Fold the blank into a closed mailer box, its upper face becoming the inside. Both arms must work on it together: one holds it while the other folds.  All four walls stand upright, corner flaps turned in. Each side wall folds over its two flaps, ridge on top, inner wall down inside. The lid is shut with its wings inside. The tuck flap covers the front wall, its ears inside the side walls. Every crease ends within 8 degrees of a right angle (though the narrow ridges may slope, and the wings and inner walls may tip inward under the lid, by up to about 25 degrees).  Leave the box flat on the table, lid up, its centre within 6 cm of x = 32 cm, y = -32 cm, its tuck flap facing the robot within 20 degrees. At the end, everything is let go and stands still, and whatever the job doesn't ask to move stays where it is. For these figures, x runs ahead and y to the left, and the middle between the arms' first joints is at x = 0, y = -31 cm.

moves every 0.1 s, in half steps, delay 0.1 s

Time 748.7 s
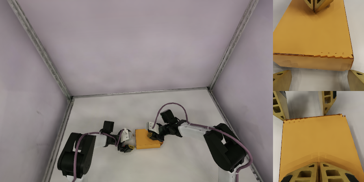C548 R512709349425566504506499600000 L490717344585551513513502401066

R507518490494500494500 L499518482490500497500
R507518490494500494500 L497516482490500497500
R507518490494500496500 L497516482490500497500
R507518490494500494500 L495516482490498499500
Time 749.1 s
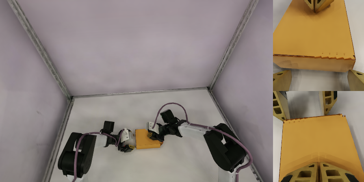C548 R512709349425566504506499600000 L490717344585551513513503401066

R507518490494500494500 L493516482488498499500
R506518492494500494500 L491516479488498499500
R507518490494500494500 L491516481490498499500
R507518490494500494500 L491514483490498499500
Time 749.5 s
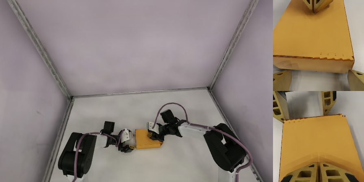C548 R512709349425566504506499600000 L491717343585551513513502401066

R507518490494500494500 L492510492492500500500
R507518490494500496500 L494504496
R507518490494500494500 L498500496
R507518490494500494500
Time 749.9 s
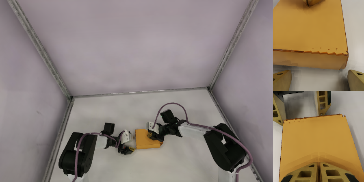C548 R512709349425566504506499600000 L491719341585551511513499401066

R507518490494500494500 L498496500
R507518490494500494500 L498496502
R507518490494500494500 L498496504
R507518490494500494500 L500496506
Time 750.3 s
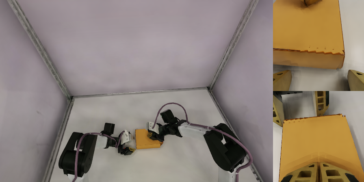C548 R512709349425566504506499600000 L491719340585551509513497401066

R507518490494500494500 L500496508
R507518490494500494500 L500496508
R507518490494500494500 L500496508
R507518490494500494500 L500498504
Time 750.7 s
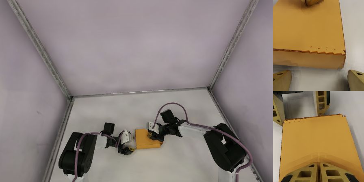C548 R512709349425566504506499600000 L490719341585551510513498401066

R507518490494500494500
R507518490494500494500
R507518490494500494500
R507518490494500494500 L500500506
R507518490494500494500 L497500510
R507518490494500494500 L497500512
R507518490494500494500 L502502508
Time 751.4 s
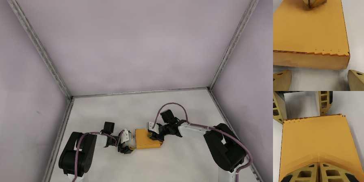C548 R512709349425566504506499600000 L490718342585551510513499401066

R507518490494500494500 L506504502
R506518492494500494500 L508506498
R507518490494500494500 L510506499
R507518490494500494500 L510506499
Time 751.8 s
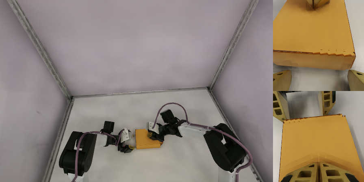C548 R512709349425566504506499600000 L490718344585551511513499401066

R507518490494500494500 L512504499
R507518490494500494500 L510504501
R507518490494500494500 L510502501
R506518492494500494500 L510502501
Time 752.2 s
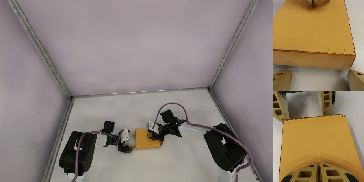C548 R512709349425566504506499600000 L490719343585551511513499401066

R507518490494500494500 L510502501
R507518490494500494500 L510502501
R506518492494500494500 L510502501
R507518490494500494500 L508502500
R507518490494500494500 L506502502
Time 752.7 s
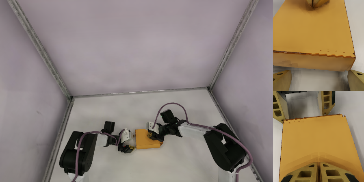C548 R512709349425566504506499600000 L491719343586551510513498401066

R507518490494500494500 L502502502
R507518490494500494500
R506518492494500494500
R507518490494500494500
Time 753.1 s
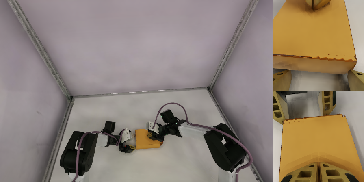C548 R512709349425566504506499600000 L492719344586550510513498401066

R507518490494500494500
R507518490494500494500 L498504500
R507518490494500494500
R507518490494500494500
R507518490494500494500
R506518492494500494500
R507518490494500494500
